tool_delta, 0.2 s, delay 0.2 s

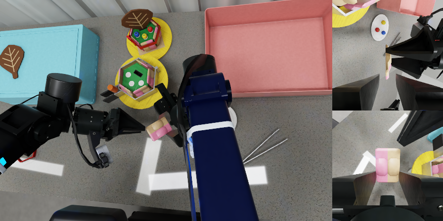R -124 569 42, -60 79 -14, -48 -21 85, 39. L -180 535 34, 80 59 -11, 60 -79 13, 26. Camera 726, -20 97 14, 98 21 0

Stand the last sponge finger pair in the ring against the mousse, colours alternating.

R500500500500500500461 L495501499500498498499
